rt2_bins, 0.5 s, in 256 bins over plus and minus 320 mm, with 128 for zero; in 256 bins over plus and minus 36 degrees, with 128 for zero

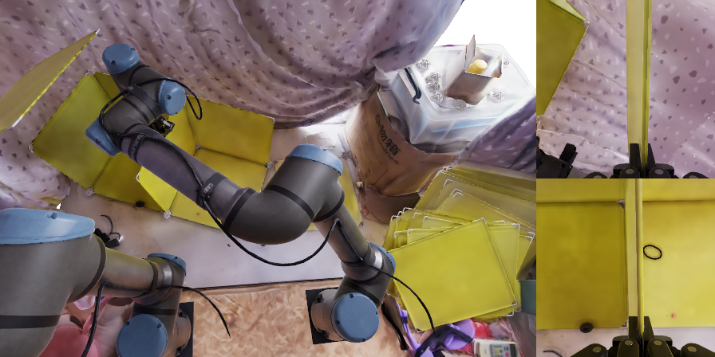R 586 260 347, 0 0 -100, -36 -93 0, 5. L 457 575 568, 93 -36 0, 18 46 87, 5. Camera 64 -7 1098, 41 -8 -91, -9 -99 5

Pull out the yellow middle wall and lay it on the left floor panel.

0 128 128 130 128 128 128 255 128 128 128 128 128 128 255
